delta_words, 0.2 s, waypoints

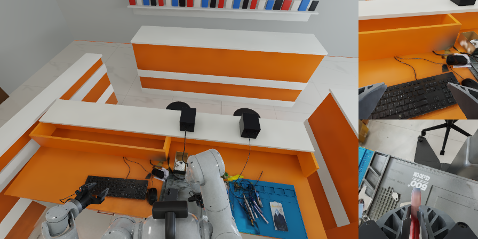R 124 1123 292, 21 93 -31, -97 17 -17, 11. L -456 978 349, 30 58 76, 93 -1 -36, 79. Camera 1229, -1 76 65, 100 2 0

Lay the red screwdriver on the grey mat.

R left 65 down 53 near 11 tipaway 2 cw 3 tipleft 6 close 11
